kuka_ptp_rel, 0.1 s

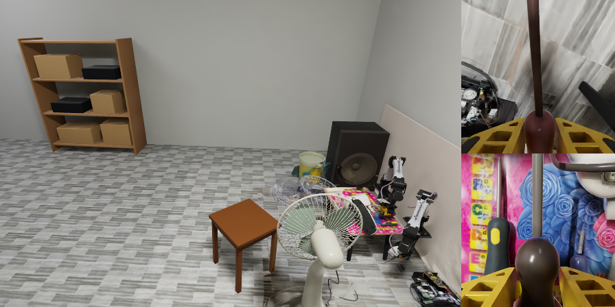R joints 68 118 91 -47 17 59, 217 166 380, 37 15 -92, 13 -99 -11, 30. L joints 45 120 61 -36 6 24, 225 445 235, 0 -15 -99, 37 -92 14, 20. Camera 1353 1783 1640, 0 -90 -43, -100 0 0

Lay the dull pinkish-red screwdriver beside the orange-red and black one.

R: PTP_REL {A1 0.04, A2 0.00, A3 -0.03, A4 -0.09, A5 0.12, A6 0.04}
R: GRIP(0.0)
L: PTP_REL {A1 -0.02, A2 -0.96, A3 -0.57, A4 -0.34, A5 0.15, A6 0.16}
L: GRIP(0.0)
